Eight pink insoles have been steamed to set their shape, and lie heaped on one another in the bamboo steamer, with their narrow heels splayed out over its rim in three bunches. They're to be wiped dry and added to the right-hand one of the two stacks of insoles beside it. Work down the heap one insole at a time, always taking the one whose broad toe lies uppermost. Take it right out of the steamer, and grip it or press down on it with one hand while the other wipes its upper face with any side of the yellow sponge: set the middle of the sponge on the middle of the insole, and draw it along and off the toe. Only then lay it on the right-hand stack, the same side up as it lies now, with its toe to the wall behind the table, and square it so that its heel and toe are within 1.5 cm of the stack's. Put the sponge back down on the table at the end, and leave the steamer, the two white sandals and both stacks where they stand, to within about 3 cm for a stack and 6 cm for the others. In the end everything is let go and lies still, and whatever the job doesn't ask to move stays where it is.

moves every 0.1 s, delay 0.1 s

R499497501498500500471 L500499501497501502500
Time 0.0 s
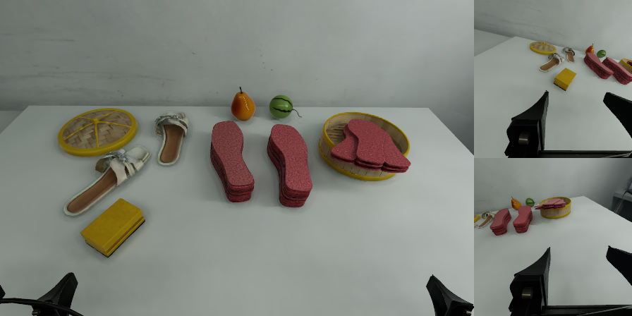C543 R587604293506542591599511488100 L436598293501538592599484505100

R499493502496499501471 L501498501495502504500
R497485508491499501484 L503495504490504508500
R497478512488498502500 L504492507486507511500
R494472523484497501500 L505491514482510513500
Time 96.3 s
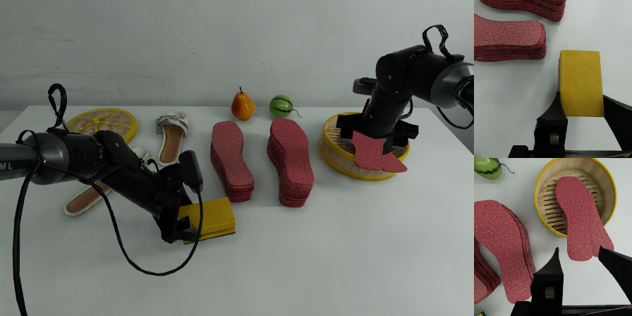C543 R576601369516595528594494467070 L484617329547587512526499403061

R505517493490501502500
R500513493492501502500
R500510494494500501500
R500509494495501501500
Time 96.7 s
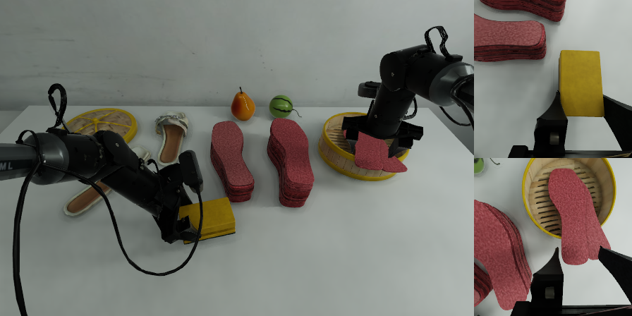C543 R578603369516596522594493466070 L484617329547587512526499403061

R500509494495500501500
R500509494495500501500
R500507495496500501500
R500505496
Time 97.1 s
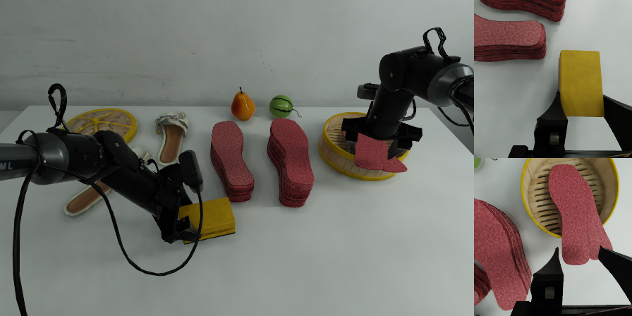C543 R578604368515597519594492466070 L484617329547587512526499403061

R500502498
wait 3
R501507500499499499500
R501513501497498498500
R501517501496498498500
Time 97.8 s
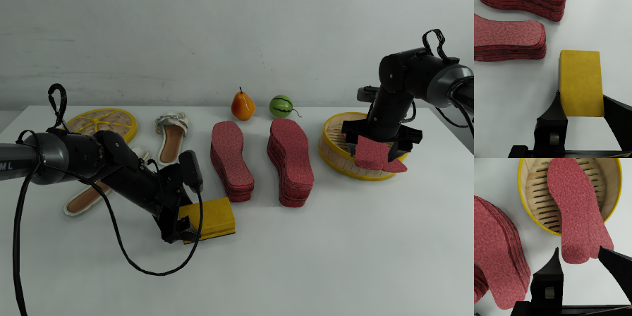C543 R578606367515597517594491467070 L484617329547587512526499403061

R501519502496497497500
R501510502498498498500
R501503503
R501499502
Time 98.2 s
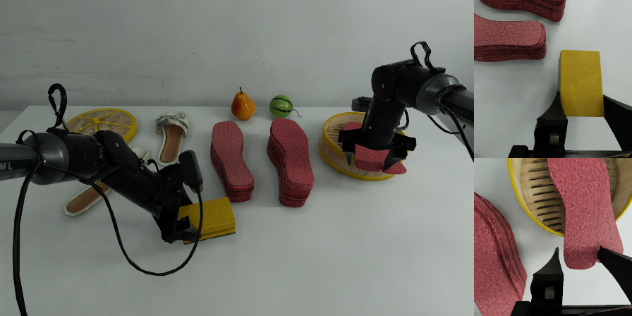C543 R578611367515598513594489468070 L484617329547587512526499403061

R501499502
R501500502
R501500502
hold
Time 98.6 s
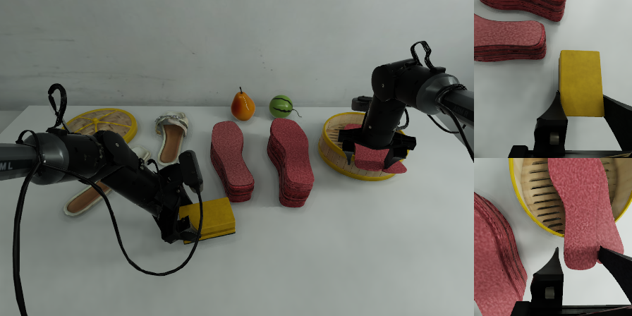C543 R578611368516598513594489469070 L484617329547587512526499403061

hold
hold
hold
hold
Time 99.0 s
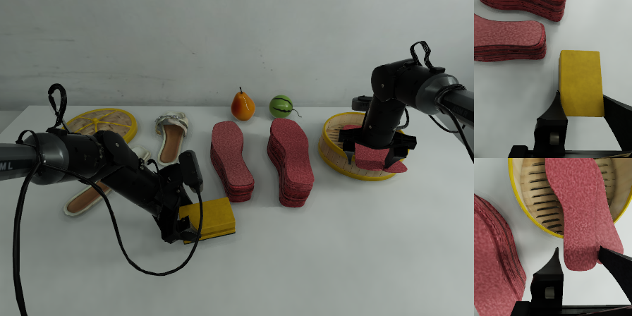C543 R579611368516598514594488469070 L484617329547587512526499403061

hold
R500500500500500500495
R500500500500500500495
R500500500500500500495
R500500499500500500495
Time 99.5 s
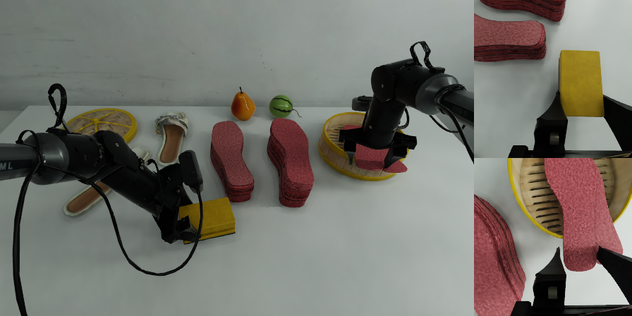C543 R579611368517598514594488469065 L484617329547587512526499403061

R500500500500500500495
R500500500500500500495
R500500499500500500495
R500500499500500500495
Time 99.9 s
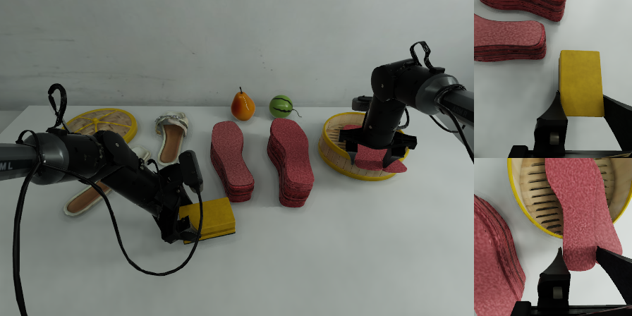C543 R579611368517598514594488469059 L484617329547587512526499403061

R500500500500500500495
R500500500500500500495
R500500500500500500495
R500494499505500501507
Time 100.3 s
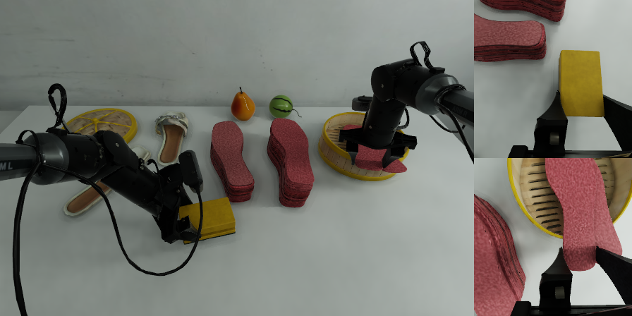C543 R579611368517598514594488469057 L484617329547587512526499403061

R499489499509500502500
R497478494516497503500
R495468491522495504500
R489470477520484504500
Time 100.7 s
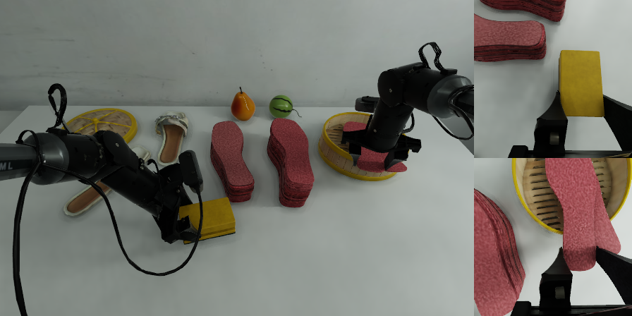C543 R579607364514596524595493471057 L484617329547587512526499403061

R484476465516475502500
R476483448511463501500
R470485436509456502500
R467485430509452503500
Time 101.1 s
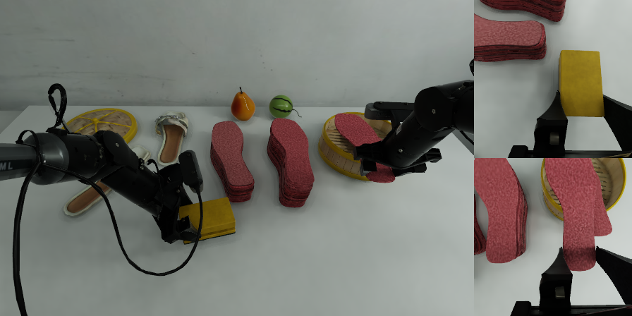C543 R574602346500593538600497505057 L484617329547587512526499403061

R467485429510451503500
R469495430508452503500
R471506431506453502500
R476531441500461499500
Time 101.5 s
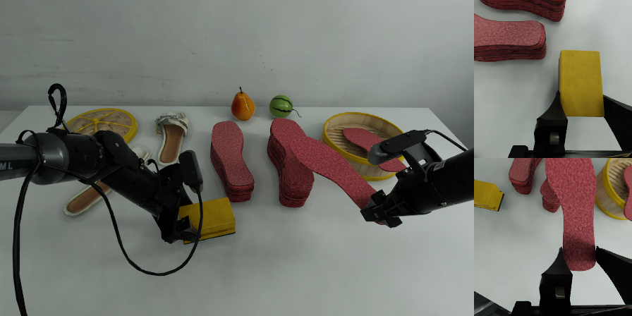C543 R564601322476590536581499558057 L484617329547587512526499403061

R481550450495468496500
R487560465494478494500
R490562477495484493500
R494547490498492495500
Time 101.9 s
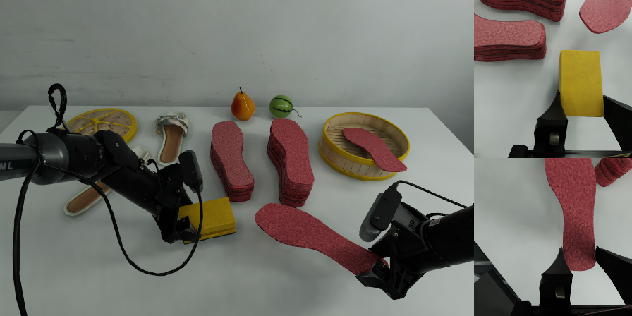C543 R560620306472594519559501581057 L484617329547587512526499403061

R496533499501497498500
R497516503
R498506504
R499501503
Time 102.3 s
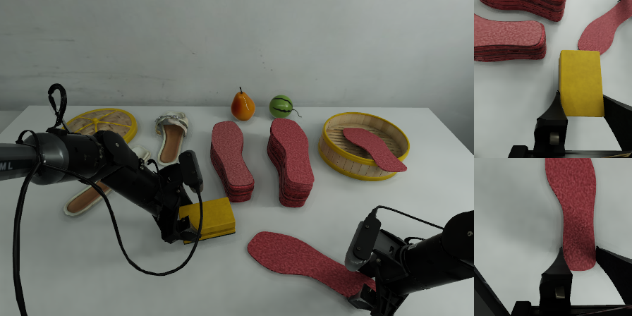C543 R559628305473595519556500583057 L484617329547587512526499403061

R499501502
R499501502
R499501502
hold
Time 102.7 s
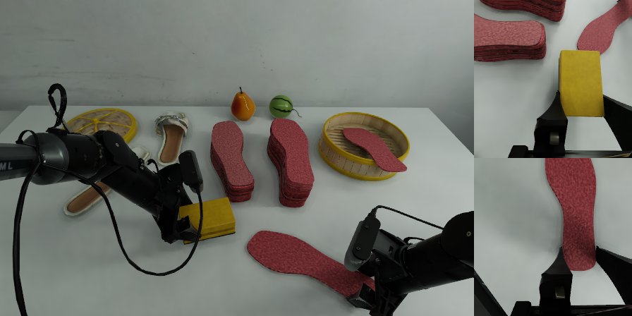C543 R559628306473594519556499583057 L484617329547587512526499403061

hold
hold
hold
L508500498
